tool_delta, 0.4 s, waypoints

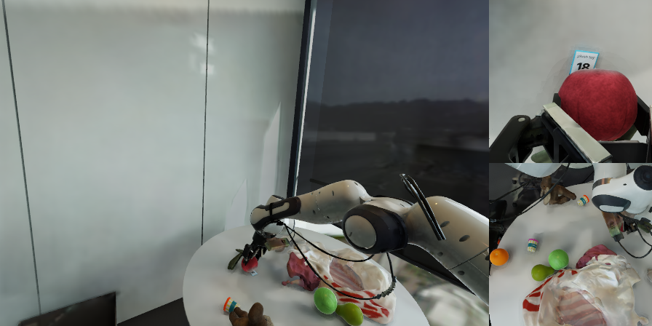R 68 593 848, -30 95 2, -73 -21 -65, 69. Camera 639, 1 14 99, 100 -7 0

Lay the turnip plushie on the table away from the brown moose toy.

R500498502501500500460
